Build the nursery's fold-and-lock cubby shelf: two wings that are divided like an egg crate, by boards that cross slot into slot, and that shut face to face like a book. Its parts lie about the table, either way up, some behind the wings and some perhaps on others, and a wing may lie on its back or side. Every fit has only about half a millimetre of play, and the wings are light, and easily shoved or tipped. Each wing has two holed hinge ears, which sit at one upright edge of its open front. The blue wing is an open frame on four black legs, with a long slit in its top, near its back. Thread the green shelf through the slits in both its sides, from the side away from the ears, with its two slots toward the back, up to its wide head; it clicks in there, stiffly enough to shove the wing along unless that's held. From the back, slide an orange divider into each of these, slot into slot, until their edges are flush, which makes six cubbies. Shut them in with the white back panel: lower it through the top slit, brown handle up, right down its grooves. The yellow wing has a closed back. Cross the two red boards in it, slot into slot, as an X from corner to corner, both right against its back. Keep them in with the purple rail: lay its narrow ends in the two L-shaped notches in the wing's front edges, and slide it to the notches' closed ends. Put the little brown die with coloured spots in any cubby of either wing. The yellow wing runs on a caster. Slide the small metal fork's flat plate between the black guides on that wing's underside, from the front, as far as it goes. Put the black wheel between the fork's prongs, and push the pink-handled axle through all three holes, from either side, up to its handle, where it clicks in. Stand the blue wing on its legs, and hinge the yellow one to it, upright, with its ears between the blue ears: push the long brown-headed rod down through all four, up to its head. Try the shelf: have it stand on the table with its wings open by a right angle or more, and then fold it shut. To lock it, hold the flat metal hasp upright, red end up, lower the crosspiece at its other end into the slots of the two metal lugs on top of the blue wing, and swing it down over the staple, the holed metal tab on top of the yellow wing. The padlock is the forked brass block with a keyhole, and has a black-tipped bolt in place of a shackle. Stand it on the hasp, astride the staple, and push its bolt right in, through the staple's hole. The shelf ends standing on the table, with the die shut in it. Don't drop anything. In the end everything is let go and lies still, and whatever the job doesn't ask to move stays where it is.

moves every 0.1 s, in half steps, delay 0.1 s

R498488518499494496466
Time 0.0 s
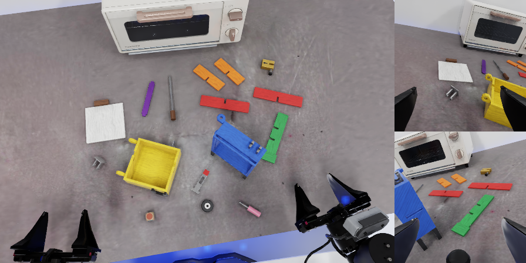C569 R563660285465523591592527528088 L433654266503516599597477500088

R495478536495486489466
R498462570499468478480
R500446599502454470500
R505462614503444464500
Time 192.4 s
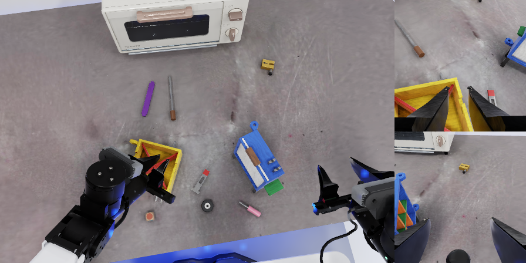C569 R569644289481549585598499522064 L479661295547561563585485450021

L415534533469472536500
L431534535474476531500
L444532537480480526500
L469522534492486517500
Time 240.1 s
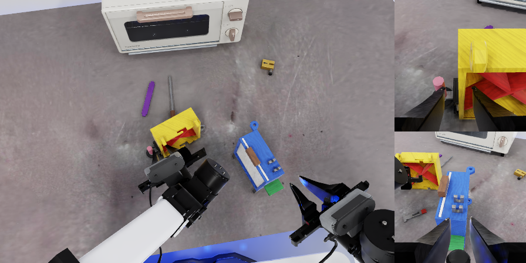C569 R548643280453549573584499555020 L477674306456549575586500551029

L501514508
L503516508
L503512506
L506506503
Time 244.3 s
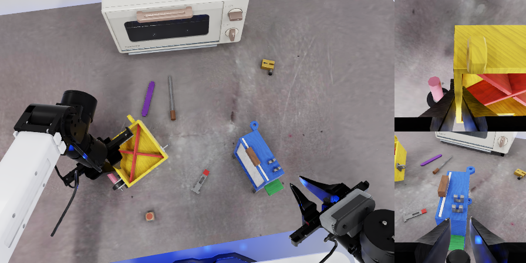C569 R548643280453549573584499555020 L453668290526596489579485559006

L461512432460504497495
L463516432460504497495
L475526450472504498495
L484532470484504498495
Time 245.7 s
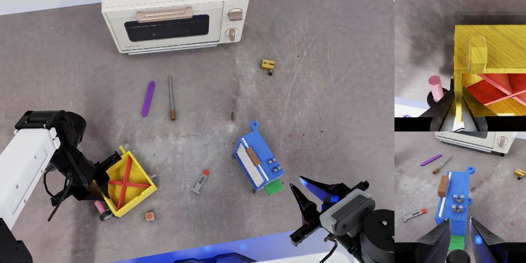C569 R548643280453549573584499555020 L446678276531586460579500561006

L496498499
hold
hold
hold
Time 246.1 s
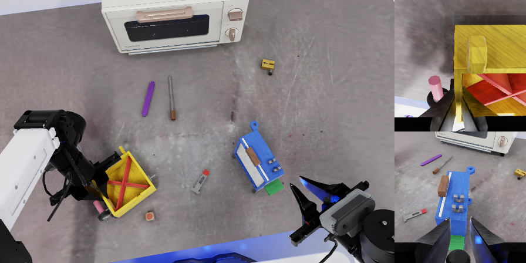C569 R548643280453549573584499555020 L445678276530587460580501560006

L498504502
L498510502502498500495
L500516502
L499514504
L499514504
L500516502
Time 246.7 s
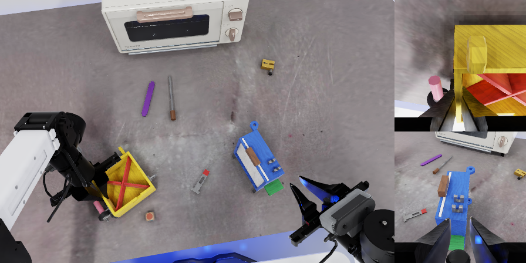C569 R548643280453549573584499555020 L445679276530587461580500561006

L500514502
L502508502
L500506502
L500504502
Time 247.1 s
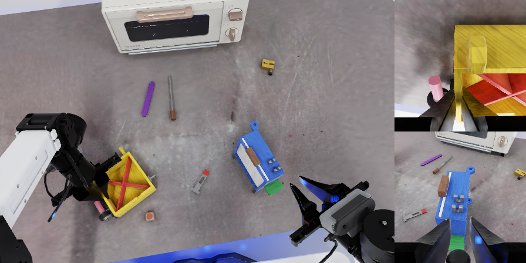C569 R548643280453549573584499555020 L445681276530587461580500561006

L500504502
L500504502
L500504502
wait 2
L502502500502500498517
L500502500502500498517
L500500500502500500512
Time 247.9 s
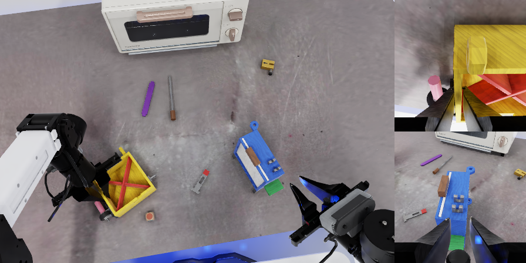C569 R548643280453549573584499555020 L445681276530587461579500561015

hold
hold
hold
hold
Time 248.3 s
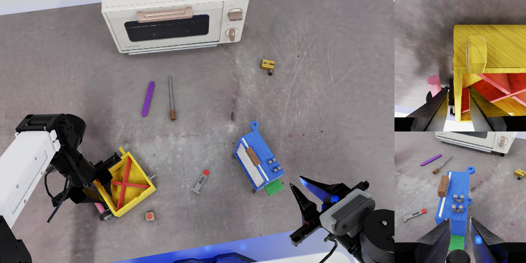C569 R548643280453549573584499555020 L445681276531587462579499561022

L495484507
L490468515
L484452526504506503500
L483446534507512505500
L499456563525524509517
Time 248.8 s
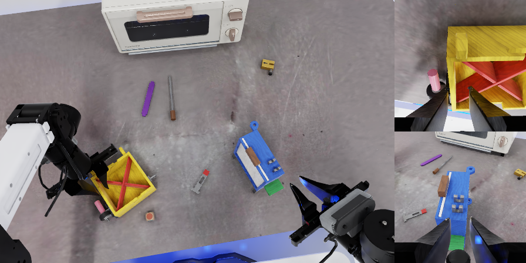C569 R548643280453549573584499555020 L444674281529589465580497560022

L516468587537532511517
L532484605545538512508
L533496614549538513500
L536504616551538513500
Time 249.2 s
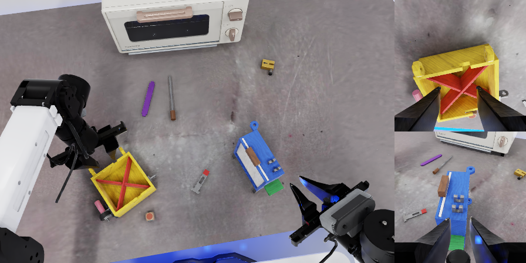C569 R548643280453549573584499555020 L448668298518597484591490541038

L540506619553538513500
L544512621553538513500
L543514625553538513500
L543520625555538514500
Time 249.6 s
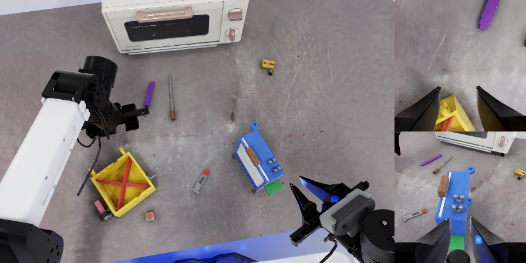C569 R548643280453549573584499555020 L456669319509599512598489514038

L542524623555538514500
L536530606547534513500
L528536591541528512500
L518534563529518508500
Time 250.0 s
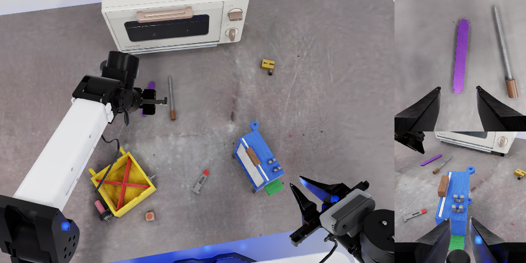C569 R548643280453549573584499555020 L464675338508592539599495490038

L512528544520512505500
L507514525512506502500
L502506514508504501500
L501502510
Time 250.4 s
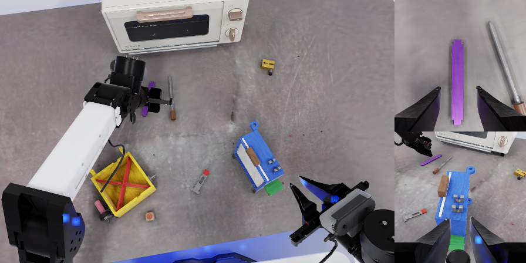C569 R548643280453549573584499555020 L465680344509588547599499483038

L501498510
L501498510
L501498508
L501498506
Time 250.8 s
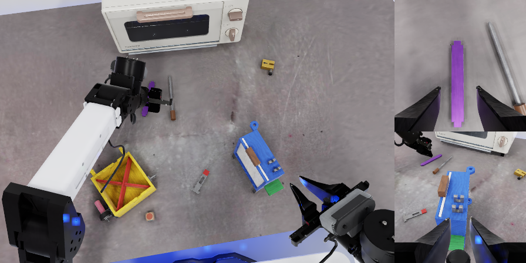C569 R548643280453549573584499555020 L465680344509587548598500482038

L499500504
hold
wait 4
L499514504
L501524508
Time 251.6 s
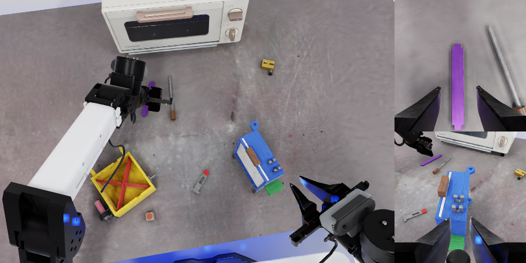C569 R548643280453549573584499555020 L466680345509587549598500482038

L501522508498498500500
L501516506
L499512504
L499516504
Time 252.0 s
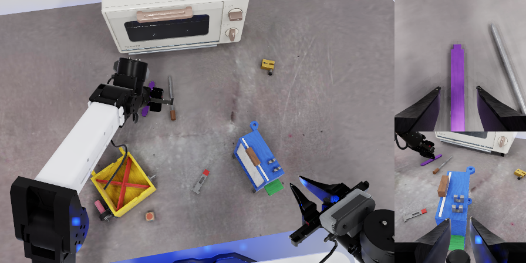C569 R548643280453549573584499555020 L466684347509587549598500482038

L499512504
L499510504
L501510504
L501514504
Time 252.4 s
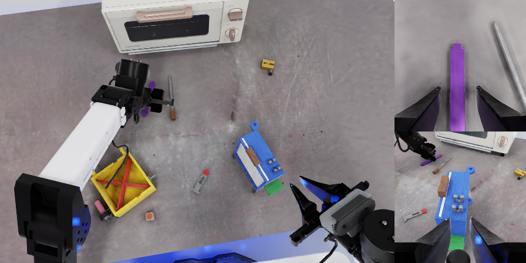C569 R548643280453549573584499555020 L466686347509587549598500482038

L500510502
hold
hold
hold
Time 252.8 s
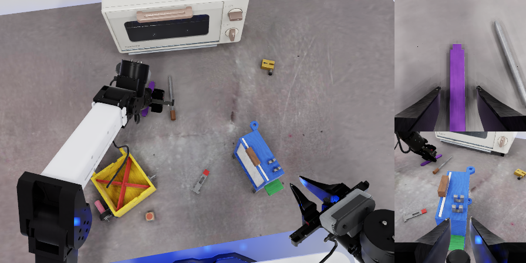C569 R548643280453549573584499555020 L466687348509587549598500482038

L500502500500500500469
L500502500500500500469
L500502498500500500483
L500502498500500500492
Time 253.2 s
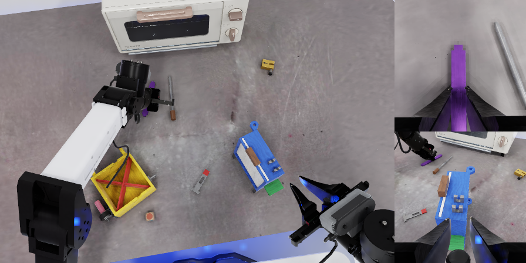C569 R548643280453549573584499555020 L466687348509587549598500482015

L500502498500500500492
L500502498498500500492
hold
hold
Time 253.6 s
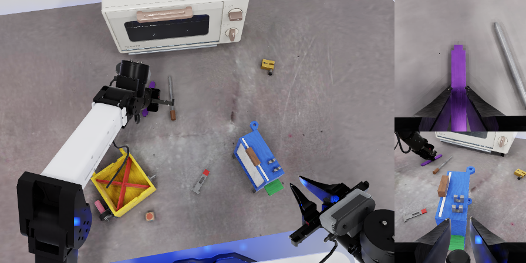C569 R548643280453549573584499555020 L466687348509587549598500482015

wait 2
L500482498500498500490
L498464498
L496438469503484496490
L493414447505472493490
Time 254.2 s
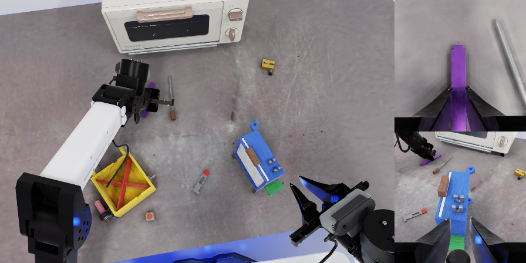C569 R548643280453549573584499555020 L465686346508588547599500484015

L493416416508460489490
L488434393508452487490
L486452383508450487490
L486454385510448485490
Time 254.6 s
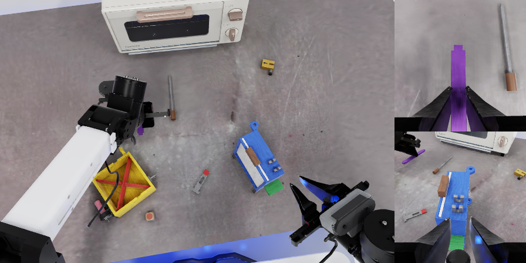C569 R548643280453549573584499555020 L463673326501587549599494509015

L484462385510448485490
L482468382510446485490
L481484388510448487490
L478498394510450489490
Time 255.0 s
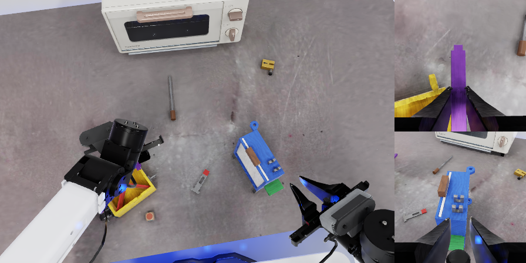C569 R548643280453549573584499555020 L460669302492586550591486539015

L480516427507460491490
L484526457507472493490
L492520487506484497490
L496508501508492499490
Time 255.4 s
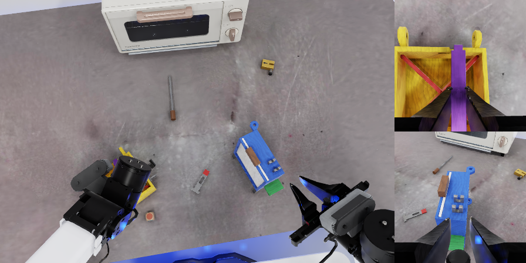C569 R548643280453549573584499555020 L457674287485587548579482558015

L499498508508498499490
L499494506506500501490
L499490506
L499490506
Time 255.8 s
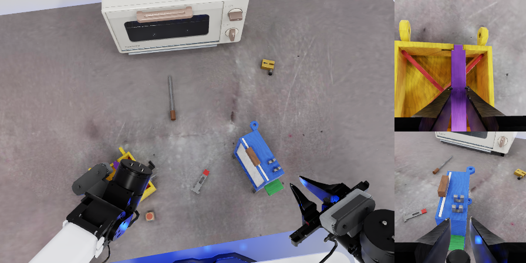C569 R548643280453549573584499555020 L457676287485586549578480560015

L499490506
L499488506
L499490506
L499494504
hold
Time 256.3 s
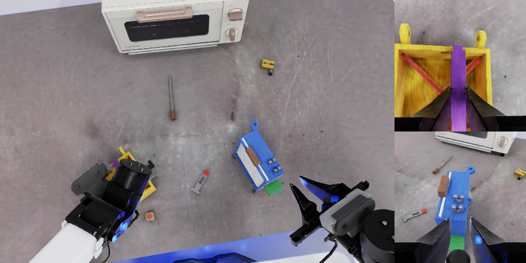C569 R548643280453549573584499555020 L457675288484585550578480559015

hold
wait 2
L500500502504500501490
L499502504506498503490
L500508502506498503490
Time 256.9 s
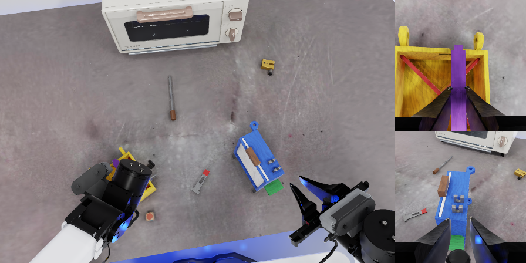C569 R548643280453549573584499555020 L457674288484584552578479559015

L498510500506498503490
L501508496
L503504496
L503502496
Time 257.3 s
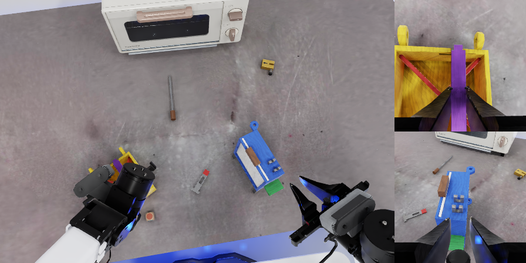C569 R548643280453549573584499555020 L457676288482582554579479558015

L501504496498498498490
L498504498
L498504498494500497490
L500506498494500497490
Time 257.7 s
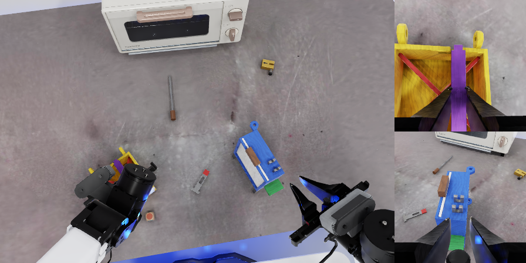C569 R548643280453549573584499555020 L457675288482582554578479558015

L501506496495500495490
L501508496495500495490
L501506496495500495490
L501506496494500497490
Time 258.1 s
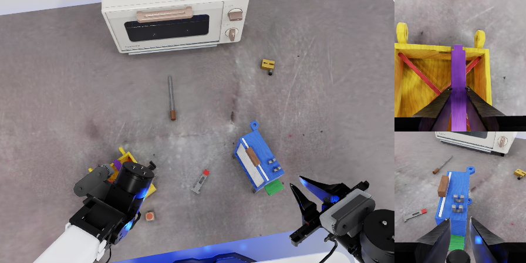C569 R548643280453549573584499555020 L457676288484584552578479559015

L499506496
L497506495
L495504493
L497504494494500499490
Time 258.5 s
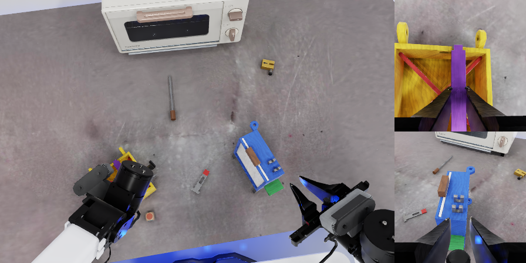C569 R548643280453549573584499555020 L457676288484584551578479559015

L499506496494500501490
L501506496494500503490
L501506496494500503490
L501506496495500503490
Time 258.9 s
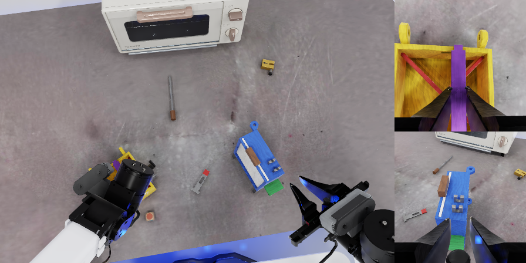C569 R548643280453549573584499555020 L457676288482585549578481560015

L499506496495500503490
L499506496494500503490
L499506496494500503490
L499506496493500505490
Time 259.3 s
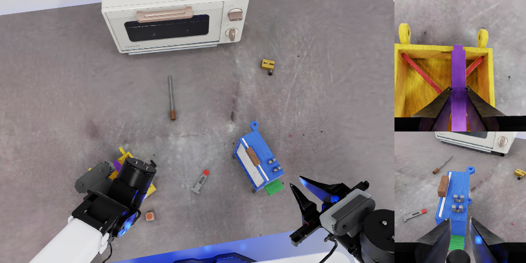C569 R548643280453549573584499555020 L457676288481586548578484560015

L499506496495500505490
L499506496495500505490
L499506496493500505490
L499506496493500505490
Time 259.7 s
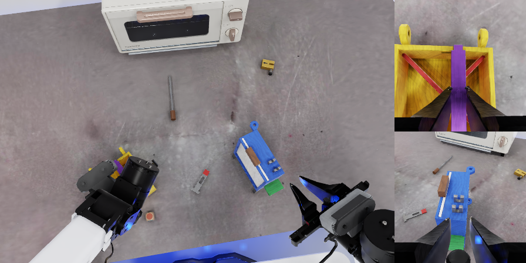C569 R548643280453549573584499555020 L457676288478586546579488560015

L499506496494500503490
L499506496494500503490
L499506496493500505490
L499506496493500505490
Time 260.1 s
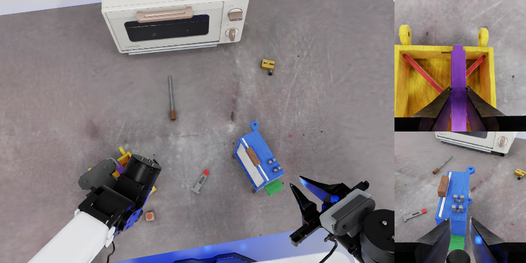C569 R548643280453549573584499555020 L457676288476586544579491560015

L499506496493498505490
L499506496495498505490
L499506496495498505490
L499506496494500503490
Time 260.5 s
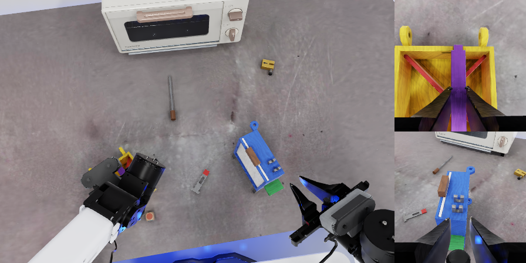C569 R548643280453549573584499555020 L457676288473586543580495560015

L499506496494500503490
L501510496494500503490
L501514496493498505490
L501512496495498503490
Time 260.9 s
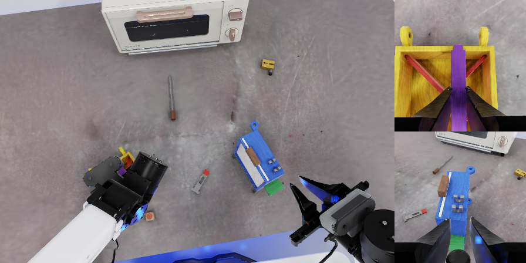C569 R548643280453549573584499555020 L457677288471586541580498560015

L501508496
L500506498
L501506496
L501506496
L501506496
L501506496
L501506496
L500500498499500496490
L500496500503500494490
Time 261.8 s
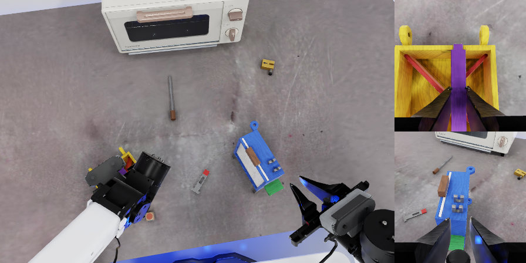C569 R548643280453549573584499555020 L457677288470586541580499561015

L500496502503500492490
L502494502503500492490
L502492502503502492490
L500490502505502493490
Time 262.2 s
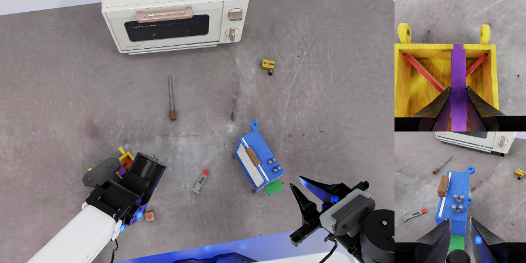C569 R548643280453549573584499555020 L457677288474587541579495561015

L499490504505502493490
L501490504505500493490
L501490504505500493490
L501490506505502493490
